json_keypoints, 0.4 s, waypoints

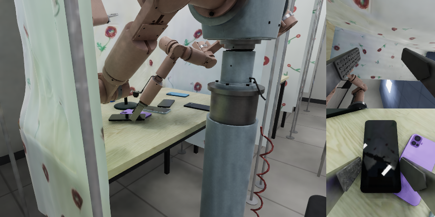R 376 135 25, 41 38 -83, 68 -74 -1, 73. L 510 126 479, 37 -92 17, 18 25 95, 82. Camera -259 668 315, 63 -72 -30, -75 -66 0
{"right": {"points": [327.8, 88.9, 124.7, 345.1, 168.6, 25.3, 407.8, 100.6, 24.7]}, "left": {"points": [465.9, 235.6, 458.7, 519.1, 138.2, 527.1, 500.3, 113.2, 430.1]}}

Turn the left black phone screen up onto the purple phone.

{"right": {"points": [328.3, 90.6, 123.1, 359.6, 154.4, 23.1, 393.9, 116.4, 22.7]}, "left": {"points": [465.1, 234.0, 456.5, 518.3, 135.8, 523.8, 499.4, 111.8, 426.4]}}
